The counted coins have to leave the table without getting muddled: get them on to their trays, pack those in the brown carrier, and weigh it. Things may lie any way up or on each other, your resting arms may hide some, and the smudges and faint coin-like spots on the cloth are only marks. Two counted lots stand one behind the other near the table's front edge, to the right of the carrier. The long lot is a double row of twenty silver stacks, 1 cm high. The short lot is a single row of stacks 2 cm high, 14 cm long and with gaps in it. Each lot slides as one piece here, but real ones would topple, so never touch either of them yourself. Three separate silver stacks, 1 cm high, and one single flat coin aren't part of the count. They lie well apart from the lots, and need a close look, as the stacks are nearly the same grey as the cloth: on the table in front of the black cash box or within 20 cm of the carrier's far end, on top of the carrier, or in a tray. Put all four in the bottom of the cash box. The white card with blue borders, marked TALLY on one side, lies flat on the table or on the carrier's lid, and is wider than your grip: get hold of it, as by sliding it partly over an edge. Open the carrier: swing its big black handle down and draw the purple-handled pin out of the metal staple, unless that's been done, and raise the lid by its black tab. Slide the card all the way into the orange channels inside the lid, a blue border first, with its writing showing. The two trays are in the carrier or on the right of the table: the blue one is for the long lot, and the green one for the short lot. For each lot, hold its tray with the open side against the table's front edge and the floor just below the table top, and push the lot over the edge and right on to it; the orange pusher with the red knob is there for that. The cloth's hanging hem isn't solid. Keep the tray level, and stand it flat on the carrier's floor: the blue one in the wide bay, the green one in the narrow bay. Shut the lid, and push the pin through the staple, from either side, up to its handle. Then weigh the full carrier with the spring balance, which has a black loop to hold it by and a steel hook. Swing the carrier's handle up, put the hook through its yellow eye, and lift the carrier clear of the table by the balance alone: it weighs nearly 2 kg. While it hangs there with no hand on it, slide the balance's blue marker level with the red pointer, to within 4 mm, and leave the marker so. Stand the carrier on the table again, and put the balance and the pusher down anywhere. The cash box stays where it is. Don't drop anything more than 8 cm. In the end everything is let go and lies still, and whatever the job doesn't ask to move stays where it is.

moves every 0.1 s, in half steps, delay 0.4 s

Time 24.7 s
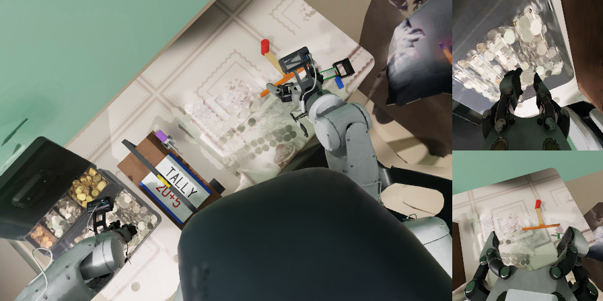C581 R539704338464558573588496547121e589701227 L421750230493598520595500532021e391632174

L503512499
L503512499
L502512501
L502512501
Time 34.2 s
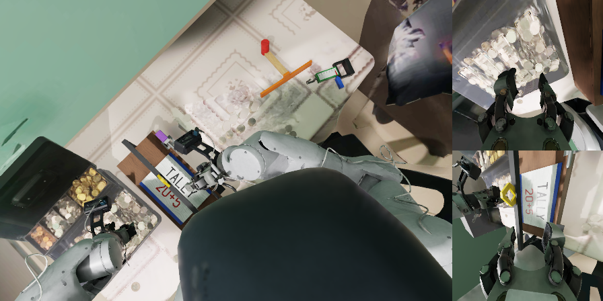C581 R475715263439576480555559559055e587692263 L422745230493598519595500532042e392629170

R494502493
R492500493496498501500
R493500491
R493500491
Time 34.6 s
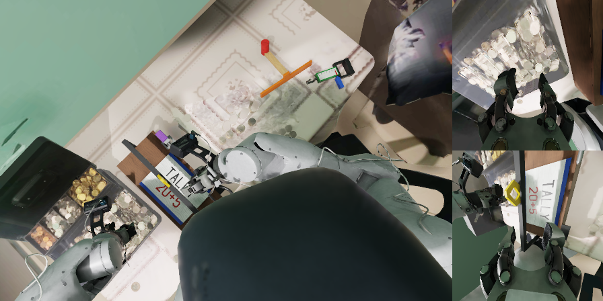C581 R474715261439576478554561558055e586692263 L422745230493598519595500532042e392629170

R493500491497498501500
R493502491
R493502491496498501500
R493500491e497496508
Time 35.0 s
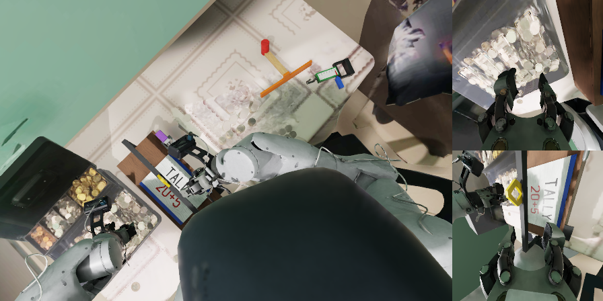C581 R472715259439575476553562557055e585692263 L422745230493598519595500532042e392629170

R493500491e497496508
R497502497500498500500
hold
hold
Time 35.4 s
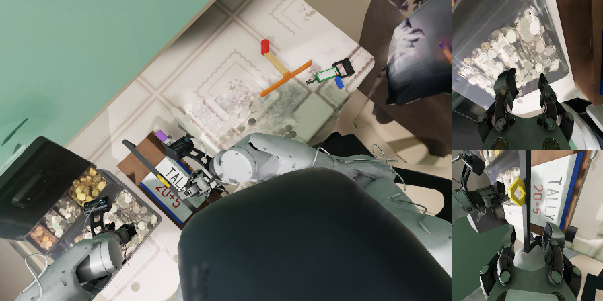C581 R471715258439574473552564557055e583692263 L422745230493598519595500532042e392629170

hold
hold
R484518492
R469536485
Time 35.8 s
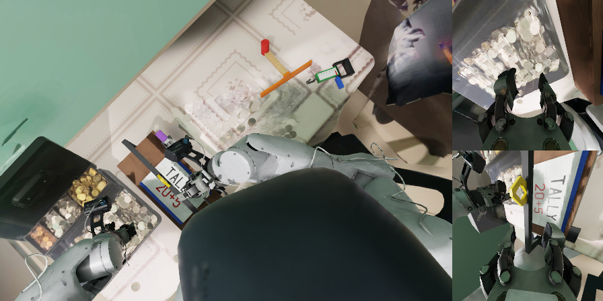C581 R470716257439574472552564557055e583692264 L422745230493598519595500532042e392629170

R465544479
R467540479
R481524487498500499469
R494510493498500499469
R498502499500500500479
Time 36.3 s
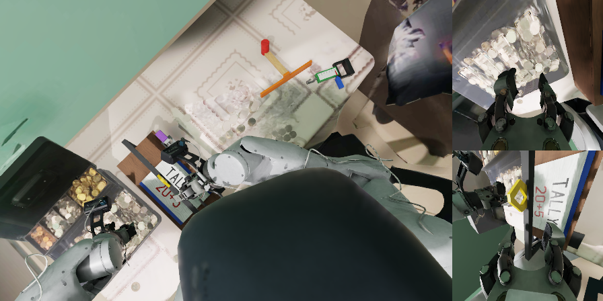C581 R467720256439574473552564557055e581693263 L422745230493598519595500532042e392629170

R500500500500500500495
hold
hold
hold
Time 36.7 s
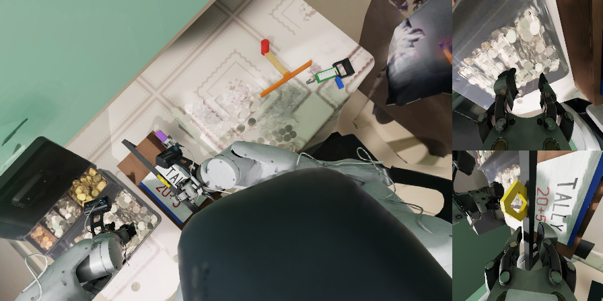C581 R463724254439574472552564557027e578694261 L422745230493598519595500532042e392629170

R520506520
R540512542
R547516551
R547528551
R546536549e539498491
R543538546e533500491
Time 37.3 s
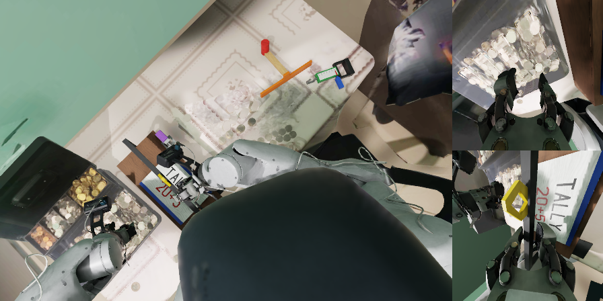C581 R465724255438573471551565557025e580694261 L422745230493598519595500532042e392629170

R541546540
R539554538
R536556535
R530560528
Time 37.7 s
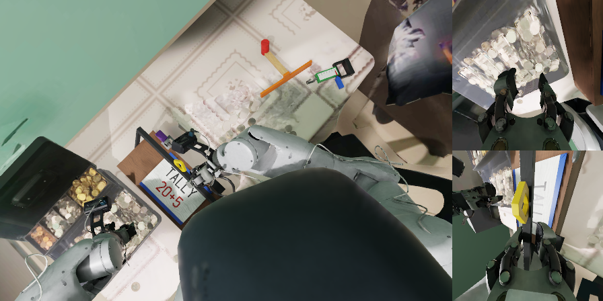C581 R473728265438573472551565557025e587693261 L422745230493598519595500532042e392629170

R525562524
R524562522
R517538513
R509532505
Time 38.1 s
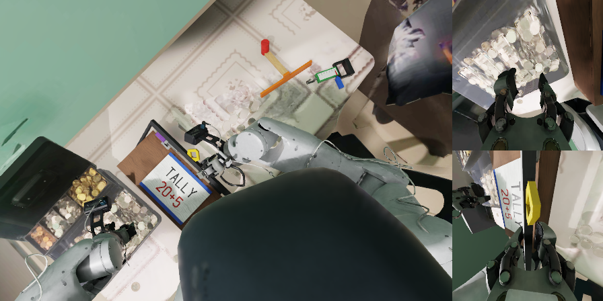C581 R480737272438574472551564557025e591692260 L422745230493598519595500532042e392629170

R505532504
R505536504
R504528501
R503524499
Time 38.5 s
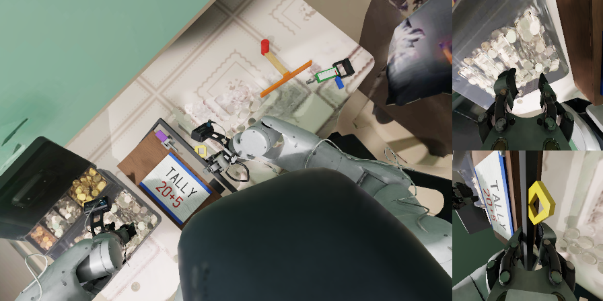C581 R483746275439574472551564557025e592693259 L422745230493598519595500532042e392629170

R503520499
R503518499
R502518501
R502520501
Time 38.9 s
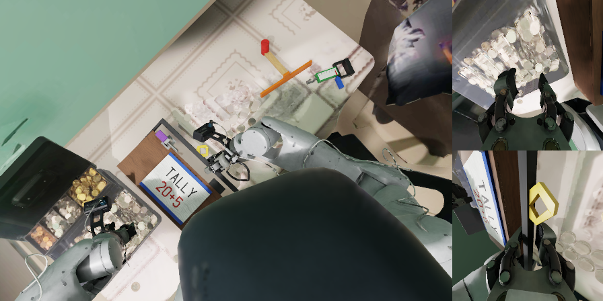C581 R483752276439574472552564557025e592693259 L422745230493598519595500532042e392629170

R502516501
R503510499500500500512
R503504499500500500512e499506491
R503504499500500500508
